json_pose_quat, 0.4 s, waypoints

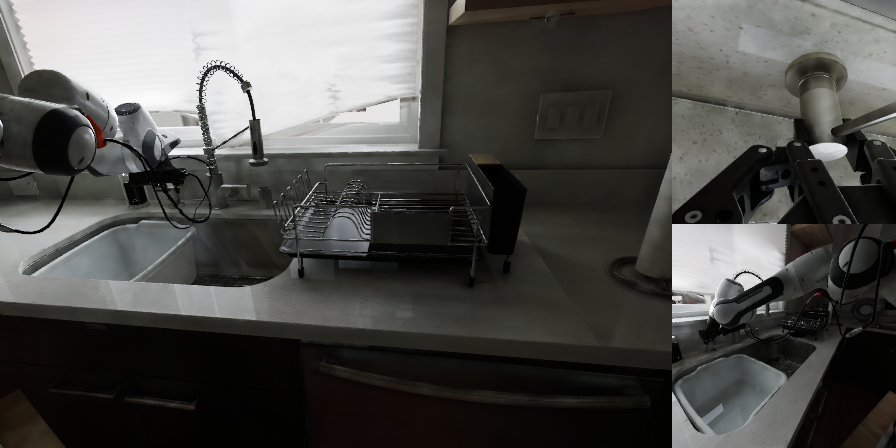R 707 547 61, 42 40 -81, -70 72 0, 31. Camera 94 -605 413, 73 56 -40, 59 -81 -5
{"arm": {"position": [0.707, 0.547, 0.061], "rotation": [0.283, -0.358, 0.883, 0.113], "gripper": 0.031}}

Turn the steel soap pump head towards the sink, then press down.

{"arm": {"position": [0.705, 0.546, 0.044], "rotation": [0.283, -0.396, 0.864, 0.130], "gripper": 0.000}}
